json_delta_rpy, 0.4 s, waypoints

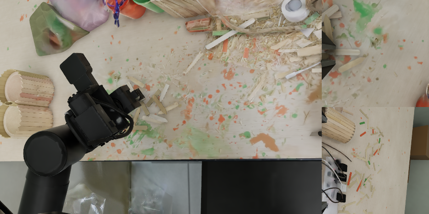R 364 -331 242, 80 20 -56, 26 -97 3, 107. L 229 237 22, 26 17 -95, 55 -83 0, 18. Camera 152 -202 718, 8 47 -88, 3 -88 -47

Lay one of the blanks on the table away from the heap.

{"left": {"position": {"x": -0.6, "y": -2.1, "z": -5.1}, "rotation": {"roll": -0.2, "pitch": 0.1, "yaw": -0.1}}}
